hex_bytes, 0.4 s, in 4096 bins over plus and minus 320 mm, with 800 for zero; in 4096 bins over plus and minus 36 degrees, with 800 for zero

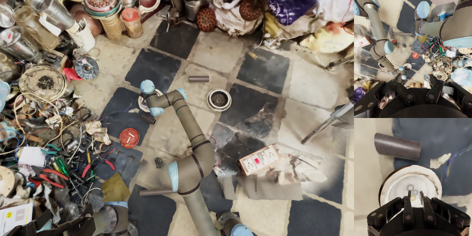R -188 1118 492, -11 98 17, -93 -16 34, 29. L -239 427 -81, -6 88 47, -99 -1 -10, 87. Camera 1151, 0 95 31, 100 0 0

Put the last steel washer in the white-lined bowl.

7E682871A7F4807802AA980080080080080080001A
